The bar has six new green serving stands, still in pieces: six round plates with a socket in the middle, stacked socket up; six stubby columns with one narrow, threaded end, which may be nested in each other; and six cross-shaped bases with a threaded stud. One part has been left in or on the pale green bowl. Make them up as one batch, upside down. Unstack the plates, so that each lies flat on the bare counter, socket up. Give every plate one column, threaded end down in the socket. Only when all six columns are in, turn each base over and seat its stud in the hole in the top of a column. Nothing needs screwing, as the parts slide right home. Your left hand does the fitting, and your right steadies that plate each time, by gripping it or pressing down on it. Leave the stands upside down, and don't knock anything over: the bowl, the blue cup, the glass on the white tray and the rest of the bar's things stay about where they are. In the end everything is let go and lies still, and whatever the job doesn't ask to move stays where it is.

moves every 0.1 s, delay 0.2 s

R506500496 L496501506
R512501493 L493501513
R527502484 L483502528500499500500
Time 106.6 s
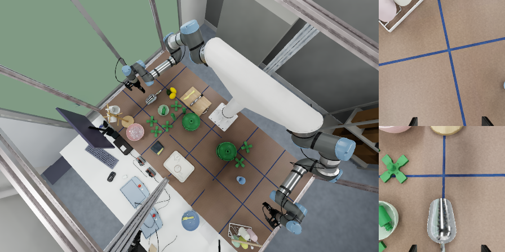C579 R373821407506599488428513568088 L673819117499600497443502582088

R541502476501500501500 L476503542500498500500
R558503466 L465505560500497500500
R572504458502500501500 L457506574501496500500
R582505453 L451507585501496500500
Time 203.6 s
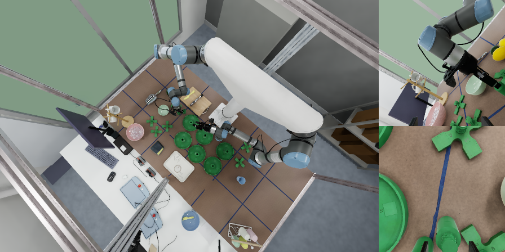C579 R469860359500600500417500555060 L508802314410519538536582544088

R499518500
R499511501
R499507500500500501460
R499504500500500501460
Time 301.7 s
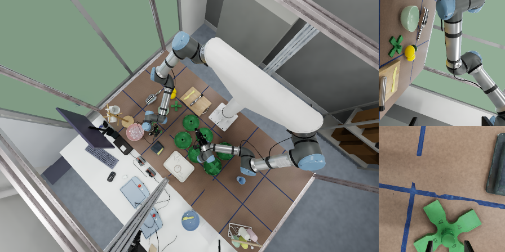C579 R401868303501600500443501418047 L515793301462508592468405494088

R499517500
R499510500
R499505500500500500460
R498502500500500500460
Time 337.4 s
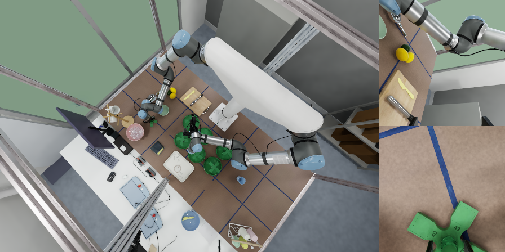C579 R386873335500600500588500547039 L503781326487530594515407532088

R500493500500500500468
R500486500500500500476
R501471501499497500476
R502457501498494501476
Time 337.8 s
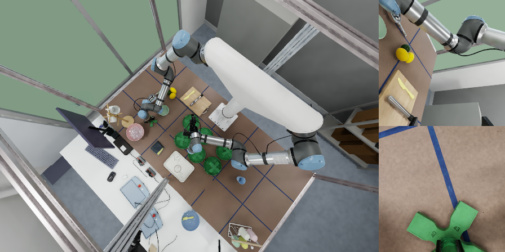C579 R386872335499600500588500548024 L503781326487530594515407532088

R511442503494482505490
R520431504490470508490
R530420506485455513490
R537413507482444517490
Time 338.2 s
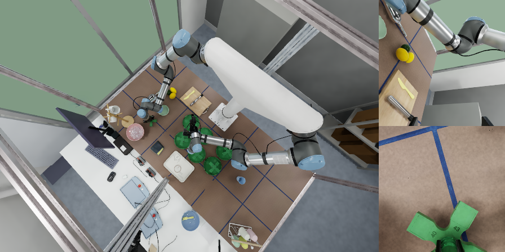C579 R388862335498600497583503555024 L503781326487530594515407532088

R543408507478436520490
R548406508476432522490
R551407508473431524490
R553408508470432525490
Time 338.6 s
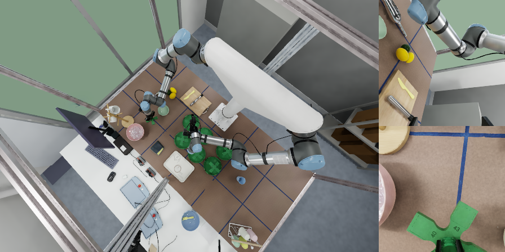C579 R398840336489596475540527587024 L503781326487530594515407532088

R555411508466434526490
R557414509463436526490
R560418510460440527490
R562420511457443527490
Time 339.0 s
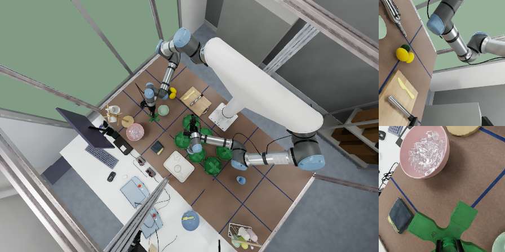C579 R408821337491585448489551585024 L503781326487530594515407532088

R564424512453449526490
R565429514450453525490
R567433515446460523490
R568436516442465521490
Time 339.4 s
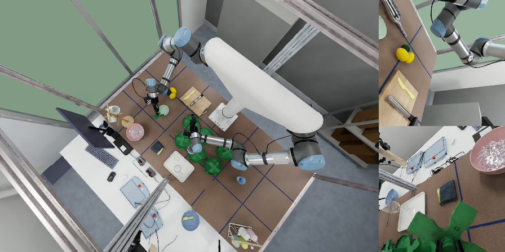C579 R425800338509555417439569539024 L503781326487530594515407532088

R572441518439474517490
R574445519437482513490
R579452520436493506490
R581457522436503500490
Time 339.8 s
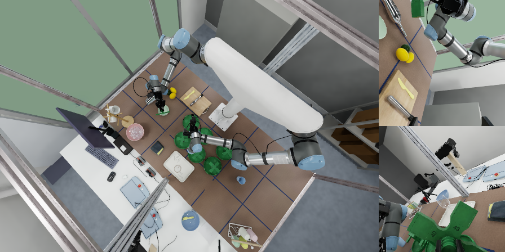C579 R440787340525519405424565493024 L503781326487530594515407532088

R584470524443517490490
R584481525451527482490
R563492520466525481490
R563510519481531474490
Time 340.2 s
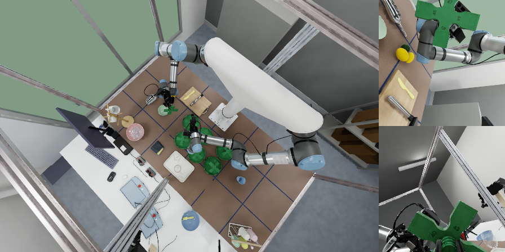C579 R462777344524467409423551461024 L503781326487530594515407532088

R566525518492535469490
R568536515503535466490
R569545514511534464490
R554539503513527469490
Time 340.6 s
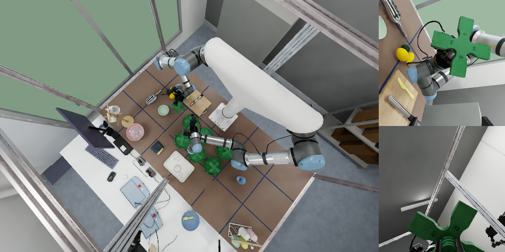C579 R480778348488448416427562472024 L503781326487530594515407532088

R539530493513520475490
R525520491510512484490
R514510492506507491490
R506504495503503495490
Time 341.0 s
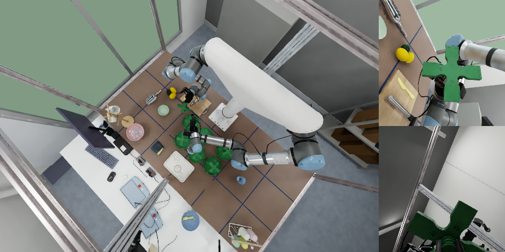C579 R490785348463460416438578490024 L503781326487530594515407532088

R503501497501501498490
hold
hold
hold
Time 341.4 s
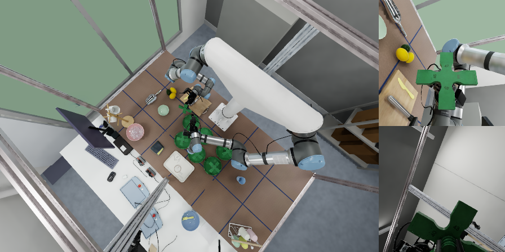C579 R492787347460464416441581494024 L503781326487530594515407532088

hold
hold
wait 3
L498503508500500501466
L496505515501500501466
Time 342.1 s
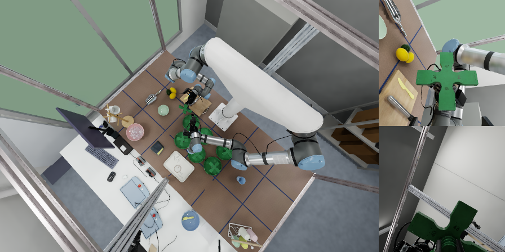C579 R492786347460464416441581493024 L503781326487530594515407532088

L493509525501500502466
L491511533
L491512536500500501481
L492512537500500501495
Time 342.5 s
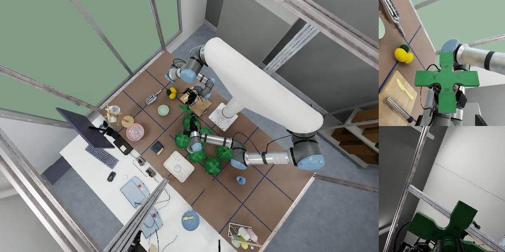C579 R492786347460464416441581493024 L502783331487530595516406531057

L494510530
L496508523
L497505515
L498503509
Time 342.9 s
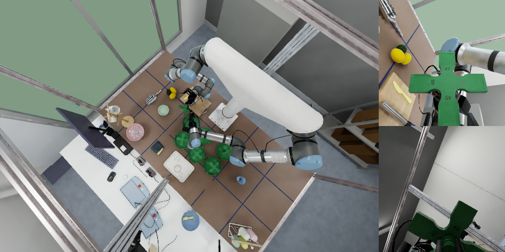C579 R492786347460464416441581493024 L501785339487529595517407531054

L499502505500500500460
L499501502500500500460
L499500501500500500460
hold
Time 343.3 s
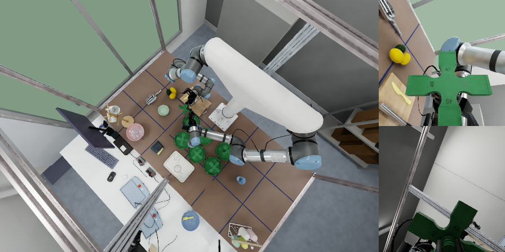C579 R492786347460464416441581493024 L501786340487529595517407531054

L500500500500500500460
L500500500500500500467
R500500500501500500524 L500500499500499500467
R500500500501500500524 L500500500500499500467
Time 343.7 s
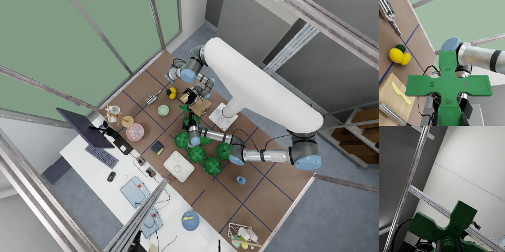C579 R492786347460464416441581493024 L500786341487529595517407531033

R500500500501500500524
R500500500500500500524
R502503506500500500519 L498498493
R505506512 L495497486
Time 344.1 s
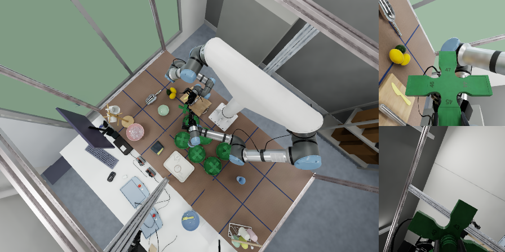C579 R492786347460464416441581494047 L500785341486529595517407531033

R511508525498498502500 L496503480497497503490
R516508535495496505500 L496509475493495507490
R513491525487486514500 L503527475483491514490
R507476512479477523500 L510547474474487519490
